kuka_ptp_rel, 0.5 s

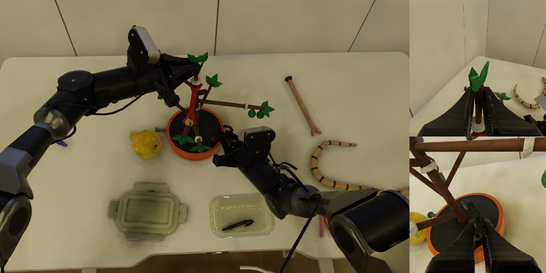R joints 27 118 -50 -7 -45 20, 444 -66 87, 81 50 -32, 40 -86 -33, 7. L joints -16 114 -91 85 -48 -74, 487 13 283, 44 -88 -17, -89 -45 2, 9. Camera -2 0 855, 50 -2 -86, 1 -100 3

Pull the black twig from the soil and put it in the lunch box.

R: PTP_REL {A1 0.05, A2 0.06, A3 -0.20, A4 0.06, A5 0.20, A6 0.29}
R: GRIP(0.9)
L: PTP_REL {A1 0.00, A2 -0.04, A3 -0.20, A4 0.46, A5 0.06, A6 -0.65}
L: GRIP(29.9)
